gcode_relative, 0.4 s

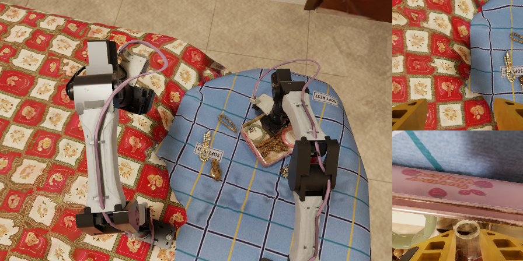R 442 -64 25, -1 -1 -100, 86 -51 0, 21. L 271 311 322, 48 -2 -88, -2 -100 1, 58. Camera -68 33 1070, 37 13 -92, 32 -95 0

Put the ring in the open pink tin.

T1 G91 G1 X-0.4 Y0.4 Z-1.3 A0.0 B0.2 C-0.2 S31.7
T2 G91 G1 X0.0 Y0.0 Z0.0 A0.0 B0.0 C0.0 S57.6
